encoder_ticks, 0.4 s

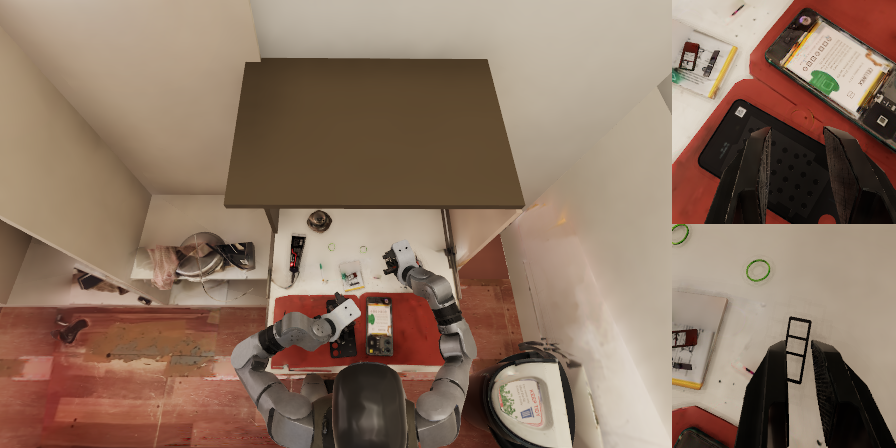R joints -58 -37 20 16 60 68 -6, 399 -108 68, 58 33 -75, 39 -91 -10, 13. L joints -51 47 -29 -33 -104 77 40, 237 12 86, 37 -53 -76, -83 -56 -1, 28. Camera 56 59 1055, 43 -1 -90, -1 -100 1
1391,1628,2273,2226,2732,2820,1982,13,1469,2579,1713,1677,861,2922,2507,28

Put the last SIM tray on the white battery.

1405,1742,2174,2203,2800,2866,1745,10,1623,2722,1904,1592,948,2877,2317,28
